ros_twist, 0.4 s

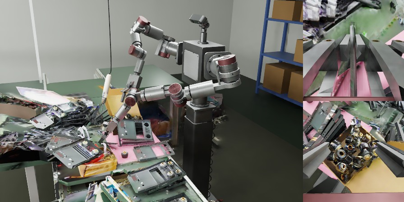R 450 -69 177, 43 29 -86, 55 -83 0, 83. L 660 94 28, 43 -39 -81, -56 -82 10, 10. Camera 938 1738 880, -32 -88 -34, -94 34 0

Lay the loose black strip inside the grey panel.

right_twist: {linear: {x: 0.000, y: 0.000, z: 0.000}, angular: {x: 0.00, y: 0.00, z: 0.00}}
right_gripper: {position: 0.083}
left_twist: {linear: {x: 0.016, y: 0.002, z: 0.051}, angular: {x: 0.00, y: 0.00, z: 0.00}}
left_gripper: {position: 0.000}
